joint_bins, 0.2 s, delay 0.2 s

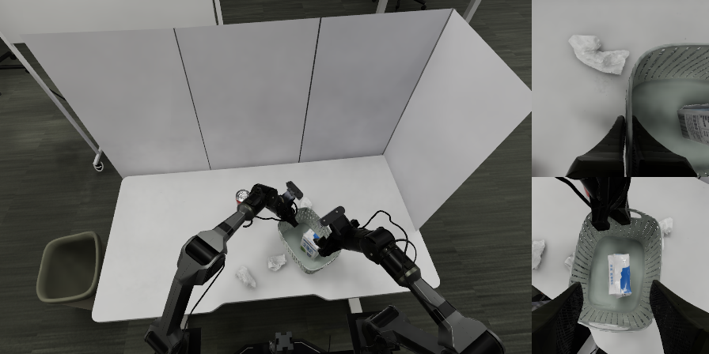R joints 27 61 -50 6 49 -13, 239 -166 249, 48 36 -80, 59 -80 -1, 61. L joints -40 129 -112 -17 56 28, 374 -88 121, 9 -42 -90, -87 -47 13, 2. Camera -107 19 1074, 57 -2 -82, -7 -100 -2

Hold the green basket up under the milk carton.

128 129 129 128 127 128 157 128 129 136 126 118 131 0
